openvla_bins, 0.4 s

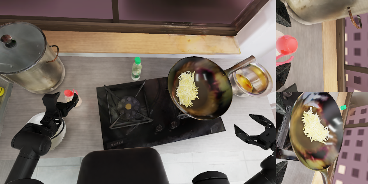R 480 123 775, -45 -51 74, 87 -44 22, 95. L -397 2 920, -1 -61 79, 100 6 6, 79. Camera 1076, 8 -34 -94

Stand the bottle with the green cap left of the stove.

128 128 128 128 128 128 255 133 122 90 128 128 129 220
